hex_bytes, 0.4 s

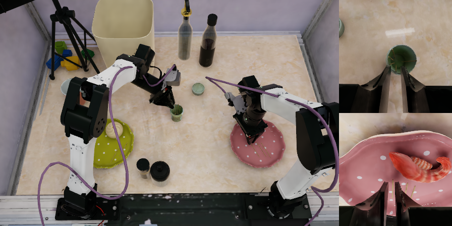R 277 926 393, -1 100 0, 90 1 43, 8. L 0 871 513, 82 53 -21, -17 -12 -98, 13. Camera 953, -1 88 48, 100 1 0

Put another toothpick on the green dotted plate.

7FD8048017FB7FB811EBF8047ED80980880180FD9F
